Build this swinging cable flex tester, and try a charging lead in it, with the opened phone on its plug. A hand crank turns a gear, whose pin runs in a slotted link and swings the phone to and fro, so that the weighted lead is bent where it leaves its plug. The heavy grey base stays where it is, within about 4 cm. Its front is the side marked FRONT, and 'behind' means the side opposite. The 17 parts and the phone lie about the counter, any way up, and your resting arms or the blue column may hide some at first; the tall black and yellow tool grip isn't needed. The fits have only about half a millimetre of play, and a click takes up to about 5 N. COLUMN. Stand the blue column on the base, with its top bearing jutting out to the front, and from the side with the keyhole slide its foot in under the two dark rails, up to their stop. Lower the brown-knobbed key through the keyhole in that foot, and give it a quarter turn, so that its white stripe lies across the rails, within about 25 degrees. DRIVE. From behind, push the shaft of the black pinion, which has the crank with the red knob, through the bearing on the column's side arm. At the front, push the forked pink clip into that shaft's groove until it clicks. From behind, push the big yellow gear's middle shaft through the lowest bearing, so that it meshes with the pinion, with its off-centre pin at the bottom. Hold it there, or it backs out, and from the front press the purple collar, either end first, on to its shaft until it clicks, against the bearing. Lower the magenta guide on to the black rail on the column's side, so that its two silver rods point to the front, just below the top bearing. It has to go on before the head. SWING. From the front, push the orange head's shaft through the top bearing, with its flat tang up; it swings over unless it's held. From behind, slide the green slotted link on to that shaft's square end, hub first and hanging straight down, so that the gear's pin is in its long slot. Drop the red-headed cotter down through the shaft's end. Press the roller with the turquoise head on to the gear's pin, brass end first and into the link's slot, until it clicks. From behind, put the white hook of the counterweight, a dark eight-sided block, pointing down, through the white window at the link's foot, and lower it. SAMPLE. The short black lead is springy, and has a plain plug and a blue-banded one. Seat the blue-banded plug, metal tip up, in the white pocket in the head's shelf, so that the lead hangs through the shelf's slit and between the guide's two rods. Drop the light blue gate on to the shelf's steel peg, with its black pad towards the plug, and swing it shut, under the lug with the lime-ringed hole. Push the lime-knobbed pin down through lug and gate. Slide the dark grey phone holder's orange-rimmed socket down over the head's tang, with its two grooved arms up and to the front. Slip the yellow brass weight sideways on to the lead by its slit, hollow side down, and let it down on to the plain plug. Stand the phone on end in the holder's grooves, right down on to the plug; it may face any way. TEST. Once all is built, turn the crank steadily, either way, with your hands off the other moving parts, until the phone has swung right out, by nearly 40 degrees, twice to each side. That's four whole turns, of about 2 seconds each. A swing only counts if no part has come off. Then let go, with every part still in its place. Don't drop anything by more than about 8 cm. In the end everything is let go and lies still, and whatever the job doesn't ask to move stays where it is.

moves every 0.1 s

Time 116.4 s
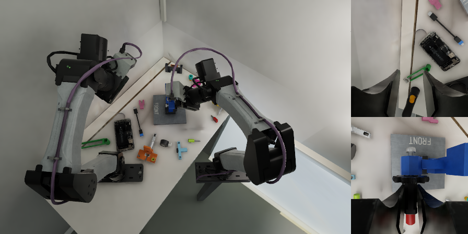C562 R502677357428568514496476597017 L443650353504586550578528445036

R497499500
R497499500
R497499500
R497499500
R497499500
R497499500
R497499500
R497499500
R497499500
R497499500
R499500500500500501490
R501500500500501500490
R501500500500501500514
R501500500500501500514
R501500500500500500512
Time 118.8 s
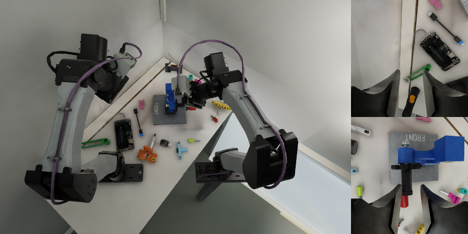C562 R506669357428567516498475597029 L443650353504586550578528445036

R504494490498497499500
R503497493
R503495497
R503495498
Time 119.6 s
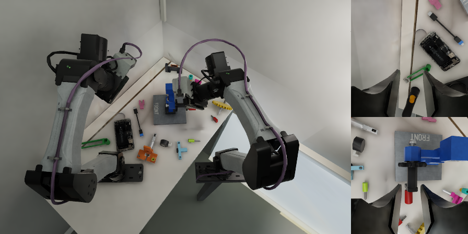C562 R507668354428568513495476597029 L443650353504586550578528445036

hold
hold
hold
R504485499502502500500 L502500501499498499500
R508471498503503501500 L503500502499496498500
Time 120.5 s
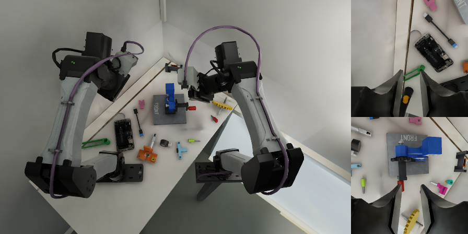C562 R511653355428566522500469595029 L445653354505589546583522448026

R509467490503504501500 L512510513497485494500
R509466489503505501500 L513515517497483494500
R508469491503505501500 L512515518498483495500
R505482492501503501500 L513525521497482495500
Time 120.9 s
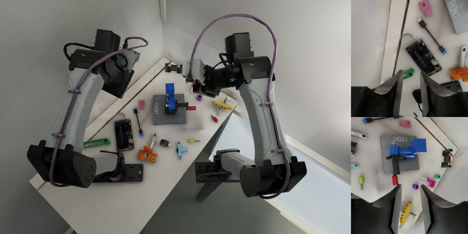C562 R514641354428563529505463593029 L449657358505590542590514459026

R502496493 L514532521497481495500
R501503495497501500500 L513534520497483496500
R500503497 L513536521498482496500
R500502499 L513536523499482496500
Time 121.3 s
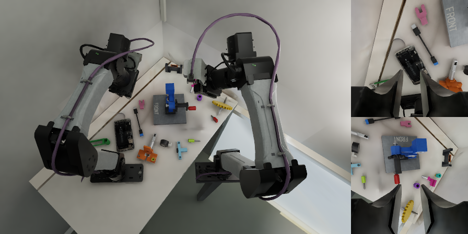C562 R514641353428563529505464593029 L453667363503593538596508472026

R500502499 L513536522499482497500
L513539522499482497500
L512541522499481497500
L511540521499482498500
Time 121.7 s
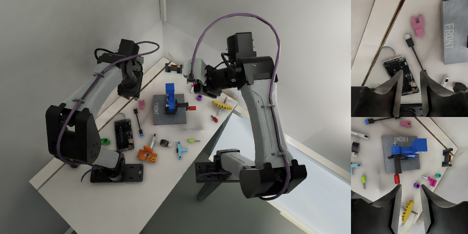C562 R514641353428563529506464593029 L457680368501594534599504487026

L509537519500483498500
L508531516500485499500
L506526513501487499500
R501502500 L505523511500489500500
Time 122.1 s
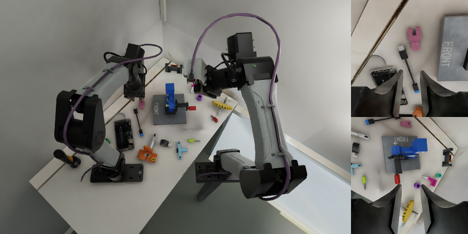C562 R514641352428563529506464593029 L460688372499594533600501500026

R501502500 L503521507500491500500
R501502501 L502518505500492501500
R500502500 L501517503499493501500
R500502500 L500516503499494501500
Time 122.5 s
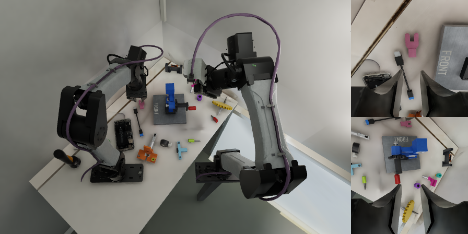C562 R514641352428563529506464593029 L461692374498594533600500506026

R501502501 L500516503499494501500
L499517501498494502500
L499515501498495502500
L498513500498496502500
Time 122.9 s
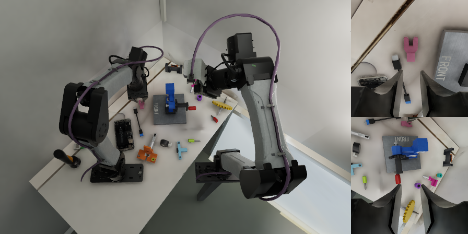C562 R514641352428563529506465593029 L461694375498595532600499510026

L498510499499497502500
L498509498499498502500
L498509498499498503500
L497508498499498503500
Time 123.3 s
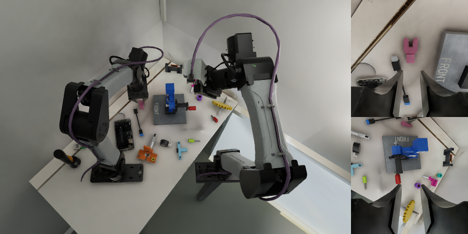C562 R514641352428563529506465593029 L461695375497595532599499511026

L498507498499498502500
L498504498
L499502499
hold
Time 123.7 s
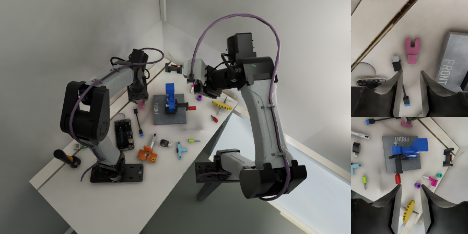C562 R514641352428563529506465593029 L461697375495595532599501512026

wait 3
L500504500
L500507500
L501513500499501501500
L501516501
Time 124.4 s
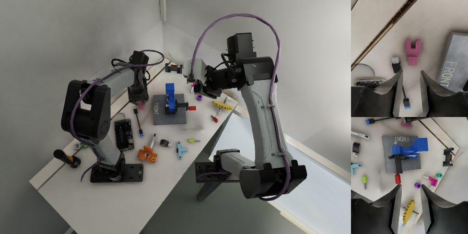C562 R515641352428563529506465593029 L461700374495595530599502512026

L501514503
L500511504
L500508505
L500508504
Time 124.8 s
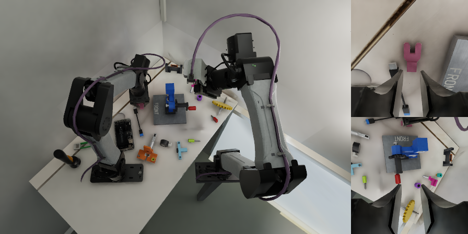C562 R515641352428563529506465593029 L461704374495595530599502512026

L500507503
L500507503
L500507503
L500505503
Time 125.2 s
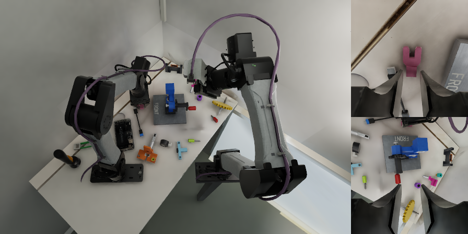C562 R515641352428563529506465593029 L461707374495595530599502512026

L500504502
L500503503
L499502502
hold
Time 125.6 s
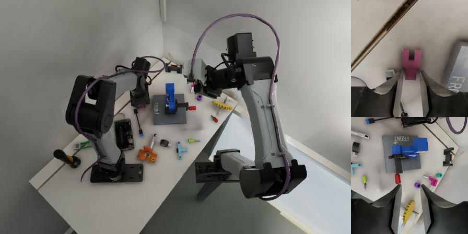C562 R515641352428563529506465593029 L461708375495595531599502512026

hold
hold
L499500501501501500480
L499500501501501500480
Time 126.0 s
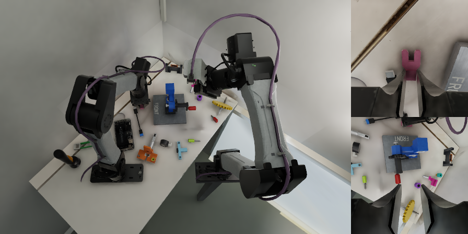C562 R515641352428563529506465593029 L461708375495595531599501512016

L499500500500501500490
L499500499500501500492
L499500499500501500492
L499500499500501500492
L499492499
L499485498
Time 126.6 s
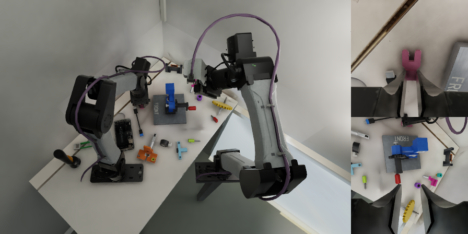C562 R515641352428563529506465593029 L461708375495595531599501511015

L499474498
L499463498
L500463501
L501469503
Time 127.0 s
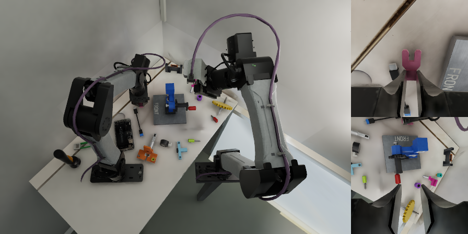C562 R515641352428563529506465593029 L461703375495595531599502511015

L500480501
L499485499
L500485501
L501486503
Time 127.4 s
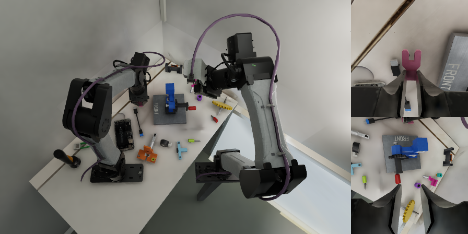C562 R515641352428563529506465593029 L461700374495595531599502511015

L502489503
L501495502
hold
hold
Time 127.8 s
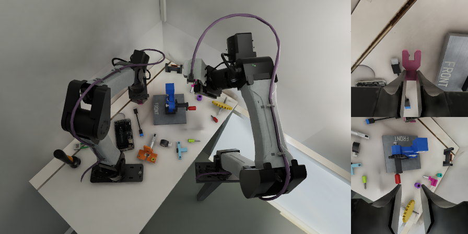C562 R515641352428563529506465593029 L461698375495595532599502511015

hold
hold
L504493496500499497490
L507486491500497494490
L515470480501494489490
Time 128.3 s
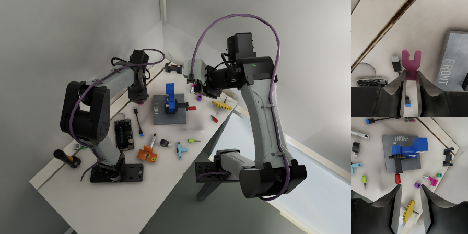C562 R515641352428563529506465593029 L461696374496595532599500511015

L522457471502492484490
L527453463502491481490
L531455458500492480490
L528468462497491478490
